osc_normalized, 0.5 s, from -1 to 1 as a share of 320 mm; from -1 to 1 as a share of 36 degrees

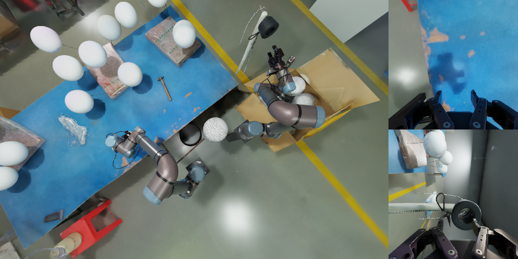R 369 -666 495, 94 -33 -1, 1 0 100, 68. L 531 590 201, 0 0 -100, 99 -17 0, 66. Camera 134 157 1486, 12 -5 -99, -61 -79 -4

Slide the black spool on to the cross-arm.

done
